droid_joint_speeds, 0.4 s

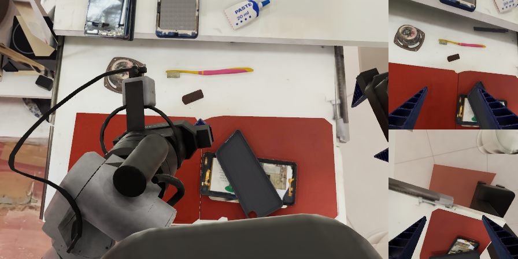R joints -23 -52 1 -108 -60 109 12, 314 -341 78, 0 0 -100, -98 -22 1, 98. L joints -22 6 -34 -135 0 106 44, 345 4 124, 57 -25 -79, -5 -96 27, 88. Camera 140 -8 833, 26 -3 -96, -11 -99 0

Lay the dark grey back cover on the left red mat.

[0.00, 0.00, 0.00, 0.00, 0.00, 0.00, 0.00, 0.07, -0.73, 0.05, -0.42, 0.65, 0.88, -0.19, -0.84, 0.15]
